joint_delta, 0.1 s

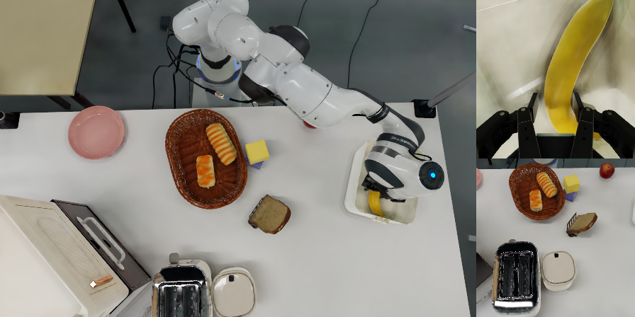R joints 32 53 28 -61 -24 109 -95, 514 574 16, 1 -1 -100, 45 89 0, 52. Camera 658 117 1150, -21 -1 -98, -4 100 0

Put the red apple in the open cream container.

R507482511551512435492499
